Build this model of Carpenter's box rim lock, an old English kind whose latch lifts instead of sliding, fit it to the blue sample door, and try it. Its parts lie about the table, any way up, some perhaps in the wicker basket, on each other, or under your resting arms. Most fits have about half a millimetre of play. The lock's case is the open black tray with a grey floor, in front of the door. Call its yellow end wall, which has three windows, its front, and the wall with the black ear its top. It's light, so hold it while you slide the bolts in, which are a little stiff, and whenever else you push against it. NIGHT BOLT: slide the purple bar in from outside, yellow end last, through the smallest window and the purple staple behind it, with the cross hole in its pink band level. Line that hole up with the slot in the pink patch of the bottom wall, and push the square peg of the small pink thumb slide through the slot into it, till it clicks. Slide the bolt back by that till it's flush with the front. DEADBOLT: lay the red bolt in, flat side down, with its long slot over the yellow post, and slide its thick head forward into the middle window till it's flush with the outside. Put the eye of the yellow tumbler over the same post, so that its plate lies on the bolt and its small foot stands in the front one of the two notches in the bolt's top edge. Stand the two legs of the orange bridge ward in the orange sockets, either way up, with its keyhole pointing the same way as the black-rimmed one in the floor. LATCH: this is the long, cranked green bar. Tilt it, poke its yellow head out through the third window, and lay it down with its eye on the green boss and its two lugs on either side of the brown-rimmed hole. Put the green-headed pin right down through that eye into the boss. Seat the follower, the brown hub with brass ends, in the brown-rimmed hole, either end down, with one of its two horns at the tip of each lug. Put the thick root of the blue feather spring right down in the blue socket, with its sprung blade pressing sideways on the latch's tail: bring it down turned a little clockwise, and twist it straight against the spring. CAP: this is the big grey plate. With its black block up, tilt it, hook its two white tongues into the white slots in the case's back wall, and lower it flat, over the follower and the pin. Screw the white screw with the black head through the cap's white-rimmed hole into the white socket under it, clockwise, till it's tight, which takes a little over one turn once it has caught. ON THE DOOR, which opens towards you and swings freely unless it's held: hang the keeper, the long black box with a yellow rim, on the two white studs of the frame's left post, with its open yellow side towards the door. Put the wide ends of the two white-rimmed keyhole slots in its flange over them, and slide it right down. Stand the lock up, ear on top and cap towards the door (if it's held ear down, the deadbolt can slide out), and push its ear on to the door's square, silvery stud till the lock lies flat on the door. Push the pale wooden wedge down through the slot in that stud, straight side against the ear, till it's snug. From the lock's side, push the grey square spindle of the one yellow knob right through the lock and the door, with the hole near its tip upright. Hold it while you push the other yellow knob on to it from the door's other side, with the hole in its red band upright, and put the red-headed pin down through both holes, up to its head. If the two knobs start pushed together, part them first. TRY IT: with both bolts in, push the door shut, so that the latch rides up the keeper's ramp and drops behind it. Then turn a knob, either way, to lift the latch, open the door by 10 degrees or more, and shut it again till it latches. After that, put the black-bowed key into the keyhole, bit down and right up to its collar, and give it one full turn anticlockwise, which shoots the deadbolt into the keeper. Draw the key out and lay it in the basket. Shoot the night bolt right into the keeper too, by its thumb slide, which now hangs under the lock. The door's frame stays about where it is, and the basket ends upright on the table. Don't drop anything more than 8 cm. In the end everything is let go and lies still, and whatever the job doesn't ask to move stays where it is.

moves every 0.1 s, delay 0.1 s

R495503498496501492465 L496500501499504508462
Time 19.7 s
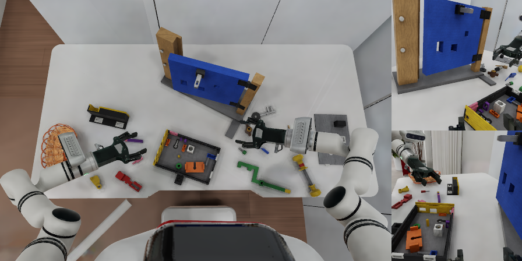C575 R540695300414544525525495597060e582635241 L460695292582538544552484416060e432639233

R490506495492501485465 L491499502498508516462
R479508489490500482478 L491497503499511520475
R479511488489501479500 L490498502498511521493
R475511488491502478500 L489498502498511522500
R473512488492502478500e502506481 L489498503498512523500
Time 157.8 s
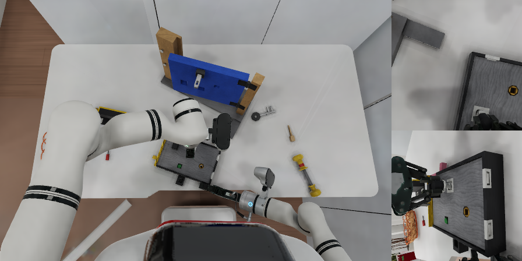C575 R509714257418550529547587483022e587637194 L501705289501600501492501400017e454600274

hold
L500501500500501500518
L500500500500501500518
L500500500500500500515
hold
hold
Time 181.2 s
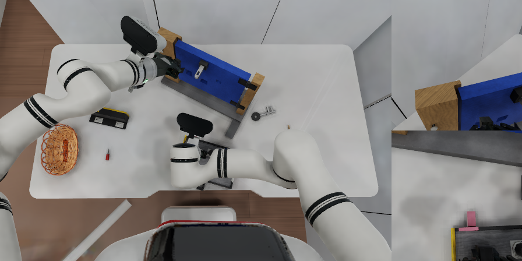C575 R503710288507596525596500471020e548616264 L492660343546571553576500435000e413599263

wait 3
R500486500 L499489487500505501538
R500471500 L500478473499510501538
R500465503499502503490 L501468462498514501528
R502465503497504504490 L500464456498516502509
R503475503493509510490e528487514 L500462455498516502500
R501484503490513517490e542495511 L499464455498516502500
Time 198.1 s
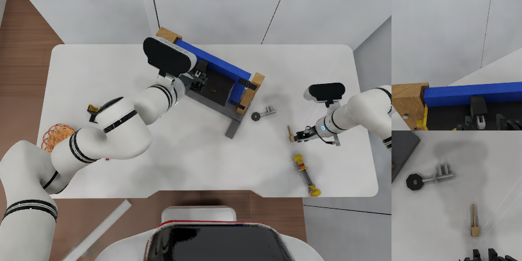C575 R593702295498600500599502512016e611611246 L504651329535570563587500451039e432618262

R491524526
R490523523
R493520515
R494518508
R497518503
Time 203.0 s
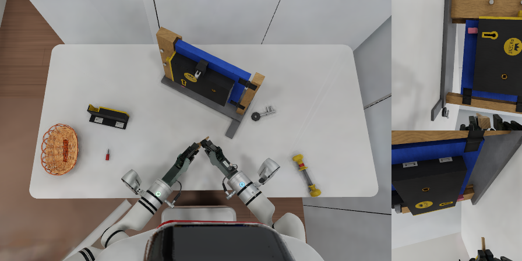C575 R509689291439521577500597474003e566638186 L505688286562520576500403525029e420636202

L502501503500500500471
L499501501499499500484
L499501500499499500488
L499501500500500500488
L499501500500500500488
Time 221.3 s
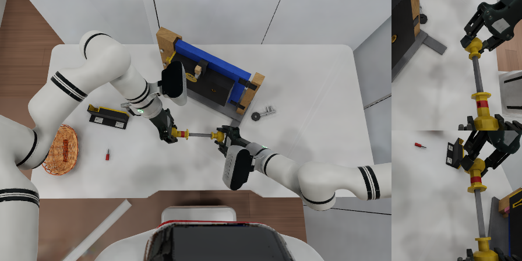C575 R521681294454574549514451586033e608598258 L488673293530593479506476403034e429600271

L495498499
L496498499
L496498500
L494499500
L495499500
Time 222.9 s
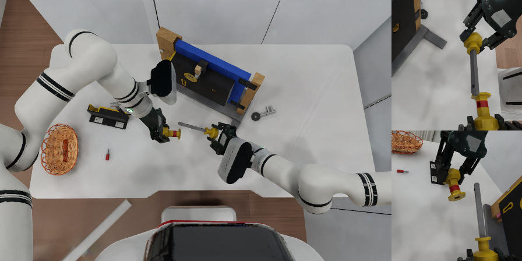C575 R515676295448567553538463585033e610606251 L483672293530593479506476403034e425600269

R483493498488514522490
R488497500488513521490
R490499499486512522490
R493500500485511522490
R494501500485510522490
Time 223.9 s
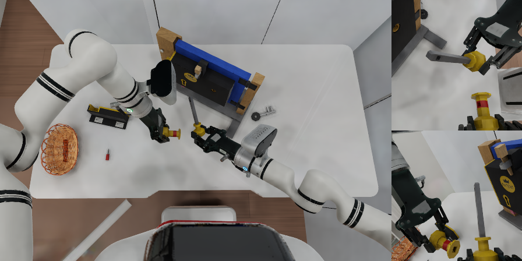C575 R505674295425539554566549557033e609625223 L483672293530593479506476403034e425600269

R494499501486510523490
R493499501486510523490
R493498502486510524490
R494498502486509524490
R493499501486509523490
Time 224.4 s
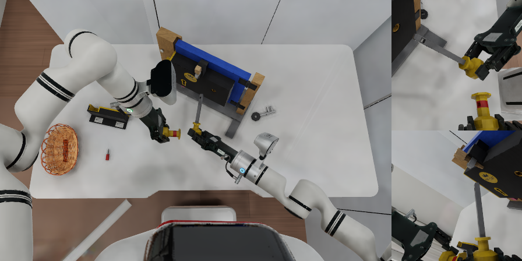C575 R502675295422521560545584529033e602633215 L483672293530593479506476403034e425600269

R493498501486510523490
R493498501485510523490
R496499503487509521490
R497499505489508519490e478510492
R503499514493505512490
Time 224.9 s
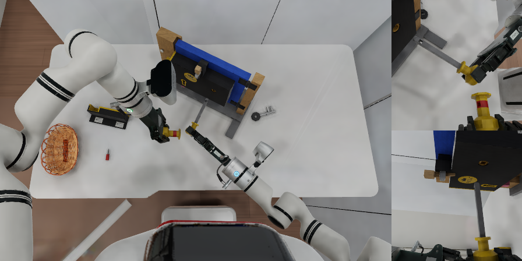C575 R499675296428506569509600501033e592638211 L483672293530593479506476403034e425600269

R509498523498502505490
R508498517
R504499506
R502500501
R502500501
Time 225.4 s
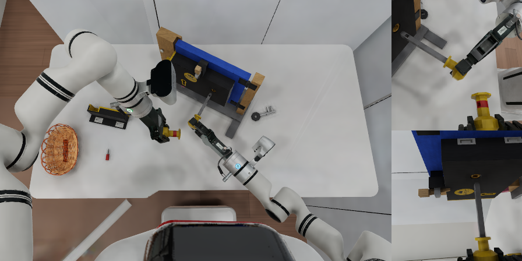C575 R501675302429503571501600497033e590639214 L483672293530593479506476403034e425600269

R502500501
R502500501
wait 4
R501500501
R502500503
R503501505
R504501506
R503500505
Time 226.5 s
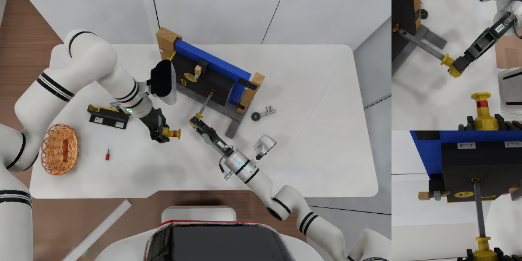C575 R502675303429503571501600497034e590639215 L483672293530593479506476403034e425600269

R502500503
R502501503
R503501505
R502501504
R502501502
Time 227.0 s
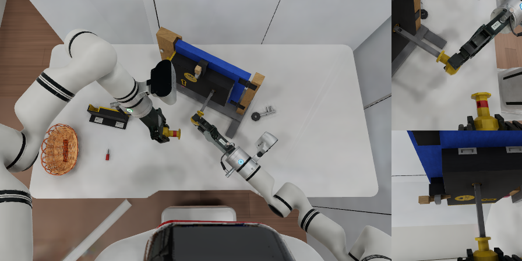C575 R503674305429503571501600497033e591639217 L483672293530593479506476403034e425600269

hold
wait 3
R501501500501499500490
R503501505
R504500510
R505500511
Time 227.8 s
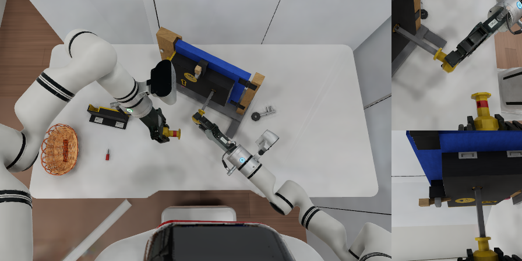C575 R504675307429502570501600498033e591639218 L483672293530593479506476403034e425600269

R505500510
R504500508
R503500505
R502500504
R503500505
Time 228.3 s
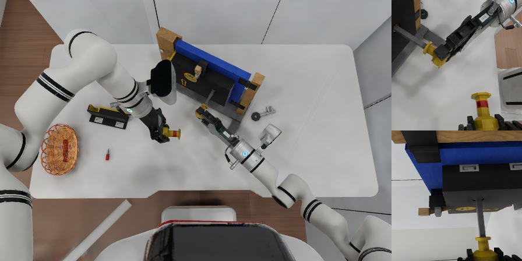C575 R506675310429502570501600498033e592638222 L483672293530593479506476403034e425600269

R503500506
R503500505
R502500505
R502500503
hold
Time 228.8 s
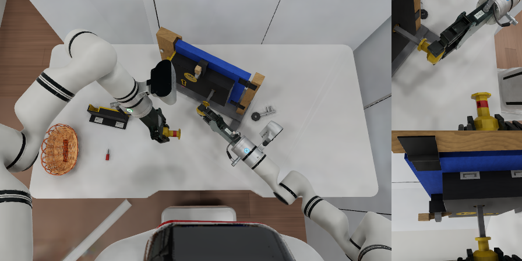C575 R508675312429502570501600498033e592637224 L483672293530593479506476403034e425600269

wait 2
R503500507
R507500514
R506500510
R504500508
R505500510
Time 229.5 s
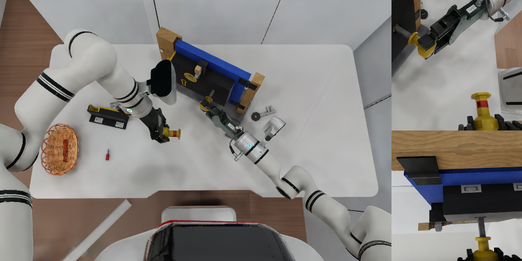C575 R510675316429502570501600498033e592637227 L483672293530593479506476403034e425600269

R505500511
R503500506
R502500504
R503500505
R503500506
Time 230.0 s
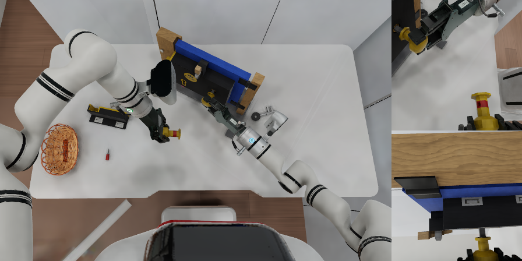C575 R512675320429502570501600498033e592636230 L483672293530593479506476403034e425600269

R503500506
R503500506
R503500506
R502500503
hold
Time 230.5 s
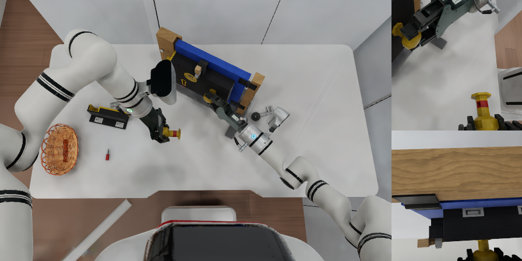C575 R513675322429502570501600498033e592635232 L483672293530593479506476403034e424600269

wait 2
R501500501500500500519 L494501503507505497490
R501500501500500500519 L489502506514509493490
R501500501500501499516 L482504508517510491490
L479505509519511491490
L479505509519511491490
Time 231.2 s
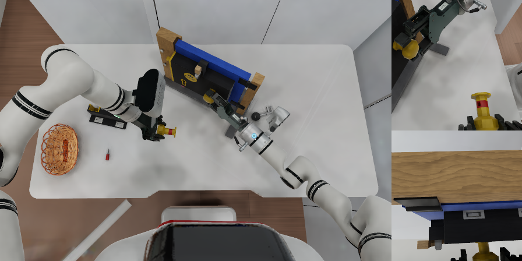C575 R513675323429502571502600498051e593635232 L479672296538592493489497401034e414604261

L479505509519511490490
R510499490 L480504509519510490490
R520499481499500499500 L480504507518510490490
R517501484496500492500 L482504506518511490490
R509501491493500485500 L481505507518510490490
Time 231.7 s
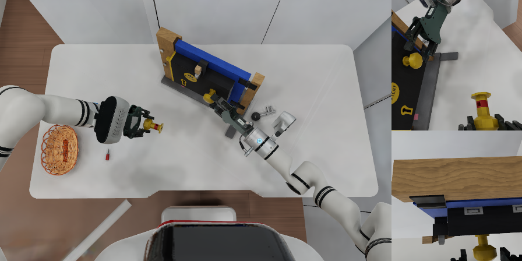C575 R517674318429505570503600497051e597634228 L469674301556581514468537413034e401611242

R504498498490500480500 L483504507518510489490e503521474
R503501501488500476500 L484504507517510489490e508520483
R500499500487500475500 L489504504514509490490
R498500500487500475500 L492502503511507491490
R496498499488499476500 L497500502505504495490
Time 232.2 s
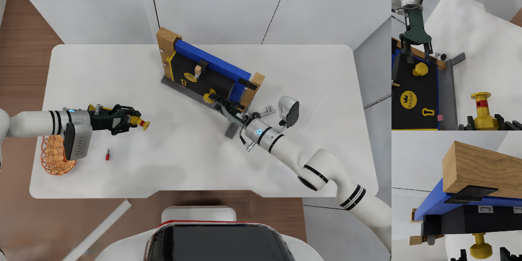C575 R518672318438544565539589477051e607625229 L460676305573563525462568438034e401619233

R495496499488498476500e483477564 L502499501
R493493500488498476500e472468573 L504497501
R494491503490498474500
R493491502490497475500
R490490499489497476500
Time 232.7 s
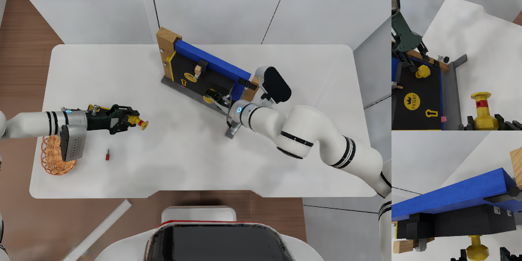C575 R517672319466580549571556458051e594613259 L459676306576561524462571440034e402620234

R490490499488498476500
R489490498488497477500
R489491497489497479500
R489493496490498480500
R491503497493498486500
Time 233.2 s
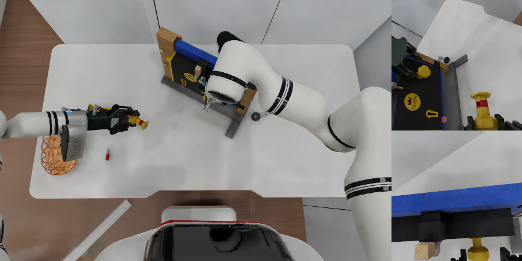C575 R516668320503596529586512450051e563595276 L460676306576561524462571440034e402620234

R494513498495498492500
R499520500497499496500
R499521501
R500514499500498499460
R501506498500499499460
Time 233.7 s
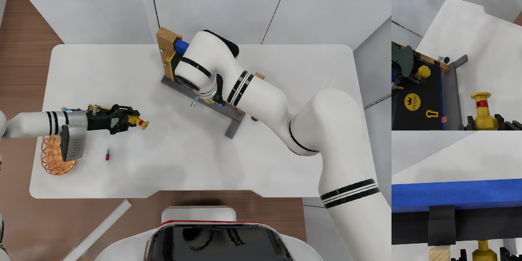C575 R514675322513597523587500451045e548593274 L460676306576561524462571440034e402620234

R500501498499499500462
R500501498499499500467
R500501498500500500467
R500501498500500500467
R500501498
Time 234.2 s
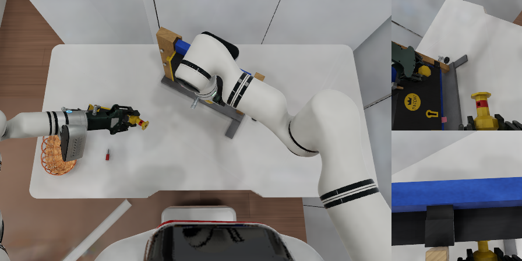C575 R515675322513596523587501451033e548593274 L460676306576561524462571440034e402620234

hold
hold
hold
R502500492499492500490
R503500485500484500490
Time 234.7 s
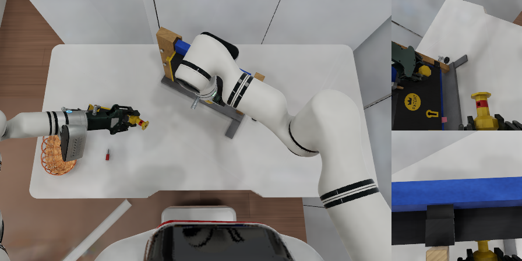C575 R515675321512596523589500453033e550594274 L460676306576561524462571440034e402620234

R507500483500481500490
R509500484500480500490
R510500485500480500490
R511500486500480500490
R512500487500480500490
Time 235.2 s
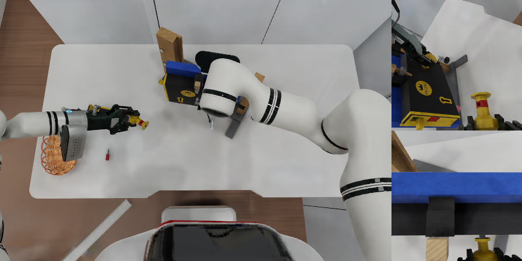C575 R518676311504597526599499489033e565597275 L460676306576561524462571440034e402620234

R513500487500480501490
R514500488501481501490e532507495
R515500489501481500490e531506493
R516500490500481500490
R517500491500480501490
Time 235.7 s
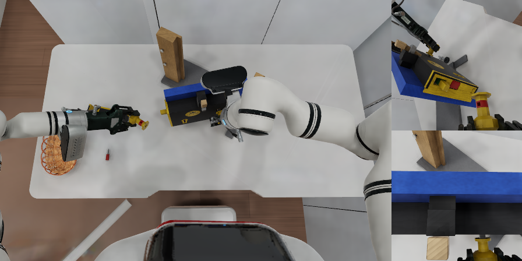C575 R524676304494597525596499527034e581599273 L460676306576561524462571440034e402620234

R518500493500480501490
R518500494500481500490
R518500495500482500490
R519500496500481501490
R520500498500481501490
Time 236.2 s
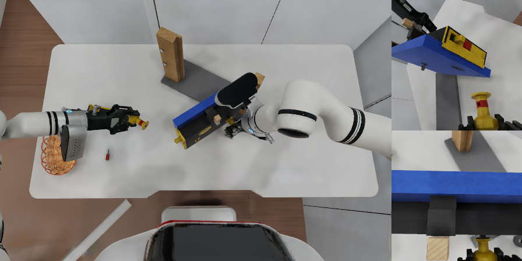C575 R533676299485597521578499562034e596597267 L460676306576561524462571440034e402620234

R520500499500481501490
R517500500500483500490
R515500501500486500490
R509500501500493500490
R503500501
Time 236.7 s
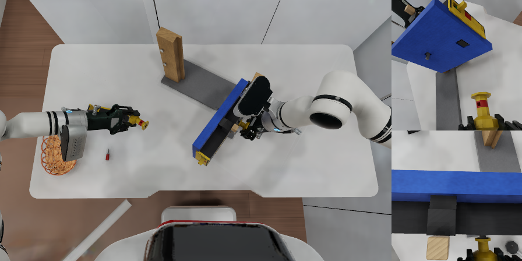C575 R541676298479597515555499584034e605594261 L460676306576561524462571440034e402620234

hold
hold
R500499501500500499490 L516500507
R500499502499499498490 L532500514
R500498502498498497490 L547498521502500499490
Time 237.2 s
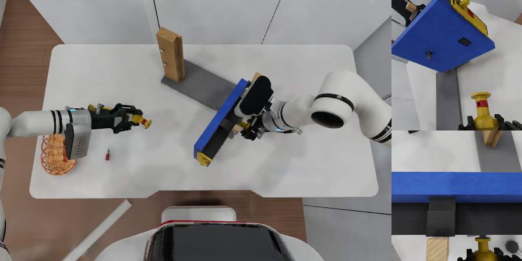C575 R542676298479597514554500584034e605593261 L464676307576561524463570439034e404621235

R499498502499498497490 L552499525
R499499502 L556499525
R499499502 L557498526
L552498524e532508525
L547499522e533506522
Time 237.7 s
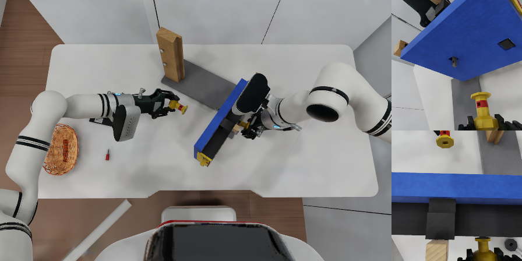C575 R542675298482598512553500585034e603592263 L491676319576560525464571440034e415624246

L538500512
L529499504
L522500497
L522499491
L512500494
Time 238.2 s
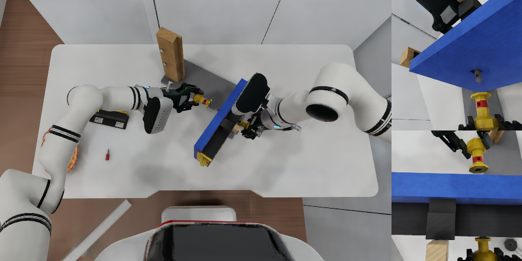C575 R542675298482598512553499585034e603592263 L508675321576560525464572440034e425626251

L502502499
L498501501
L498501501
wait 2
L499501499498498502490
L499501498496498504490
L502500497499500503490
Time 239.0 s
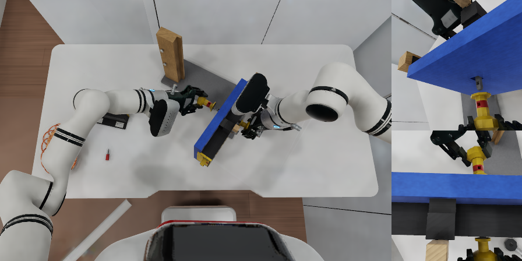C575 R542675298482598512552499585033e603592264 L510676320575562525464569438034e426627251

L504499498
L504500497
L504500497
L505500497
L505500497
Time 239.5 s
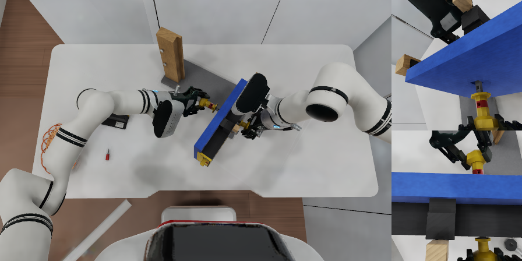C575 R542675298482598512552499585033e603592264 L511675318573563525462569438034e426627251

L503500498
L502500499
L502500499
L501501499
L501501499
L502500499
L502500499
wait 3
L501500499501500500490
L501500498502499501490
L504500496
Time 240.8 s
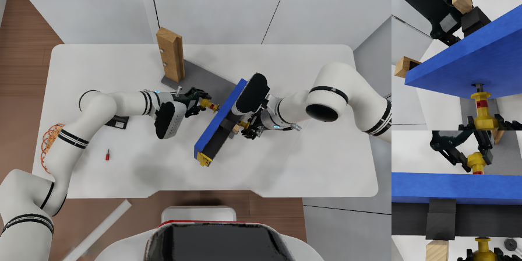C575 R542675298482598512552499585033e603592264 L513675318573563526462569438034e426627250

L504500497
L506500497
L505500497
L504500498
L503500498
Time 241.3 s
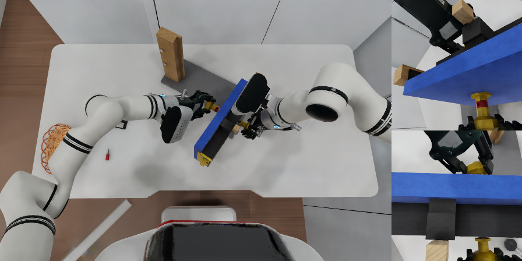C575 R542675298482598512552499585033e603592264 L516675316573563526462569439034e427628249

L504500497
L505500497
R502501498 L504500497
R501501498 L503499497
L503499497
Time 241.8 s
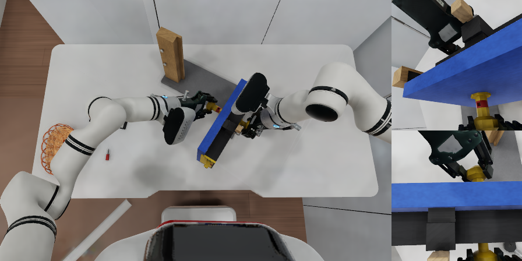C575 R542675299482598512552499585033e603592264 L517676315572563527462569439034e427629249

L503500497
L503500497
L502500497
L502500497
L502500497
L502500498
L502500498
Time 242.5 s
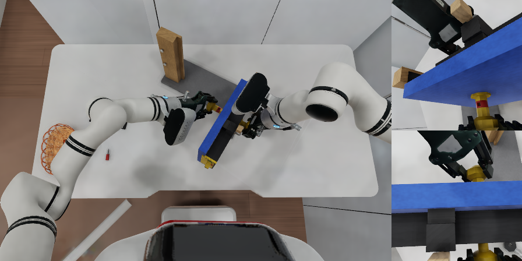C575 R542675299482598512552499585033e603592263 L517676315572563527462570439034e427629249

L502500498
L502500498
L501500498
L501500498
L501500498
L501500498
L501500498
L501500498
L501500498499500500520
L501500498499500500520
L501499499500501500516
L497499505
L496500505
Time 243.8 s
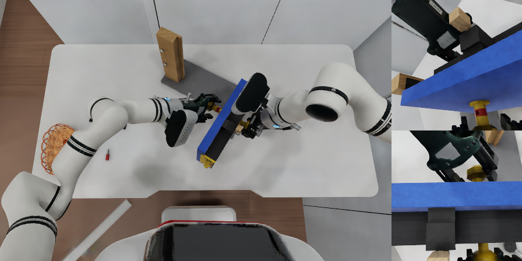C575 R542675299482598512552499585033e603592263 L518675314573563525462569439052e428629249

L497500503
L498500502
L489491497
L479483492500499500500
L474489489498494500466
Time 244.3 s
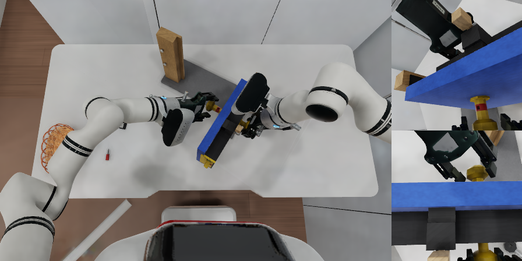C575 R542675299482598512552499585033e603592263 L515673313573563526462569439052e425629247

L473499487495490499466
L468508483492484499479
L462513480489478498495
L459517476488477498500
L458518475488476498500
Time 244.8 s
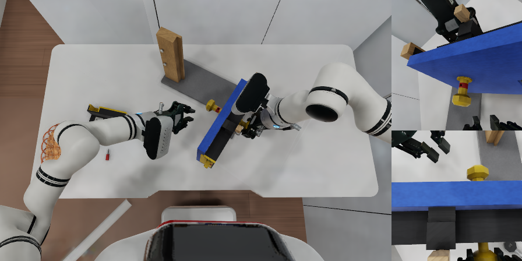C575 R542675299482598512552499585033e603592263 L499673306566565537485560422019e417632232

L459517475488475498500
L459516475487475497500
L460516476488475497500
L460516476488475497500
L460518475489474495500e510497454
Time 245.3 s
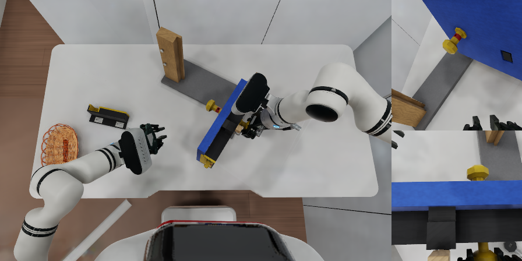C575 R542675299482598512552499585033e603592263 L478681295549572549527541413018e418636207

L459519474491474494500e512493450
L459522473494474493500
L459522475496473492500
L459524474497472491500
L460524474498472490500e521479458
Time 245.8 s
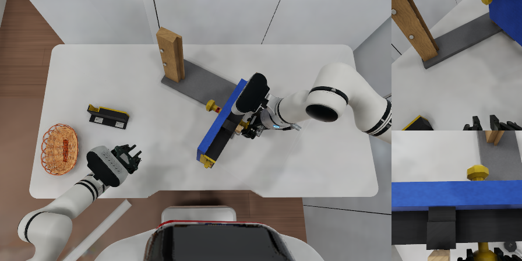C575 R542675299482598512552499585033e603592263 L456691284532574559569525432018e427632182

L460525474498472489500e515478467
L459525473498473490500
L460524473498473490500
L462523475498473490500
L467519479499476492500
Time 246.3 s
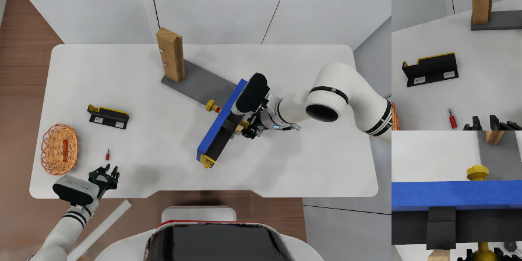C575 R542675299482598512552499585033e603592263 L435703272513572568596508473018e435623167

L472516483499480493500e500493494
L486509491500490496500e493495497
L496502496
hold
hold
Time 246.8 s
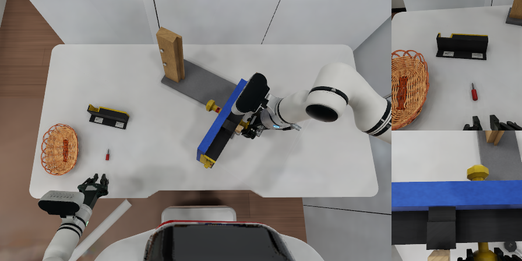C575 R542675299482598512552499585033e603592263 L425708266504572570600500495018e437622166

hold
L501507518
L501512537
L504512540
L506513531502501499500e490516522
L503514522e485510517
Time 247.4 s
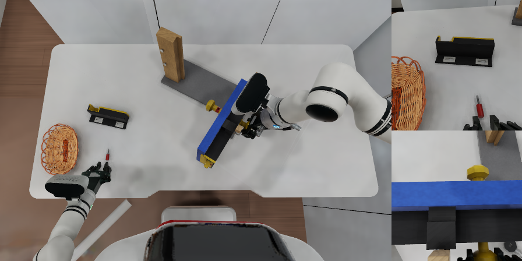C575 R542675299482598512552499585034e603592263 L426713278504572570600499495018e438630174

L500514518
L500508511500500501482
L502501505500500500482
L501499502500500500492e496499500
L500499501500500500492e494498500
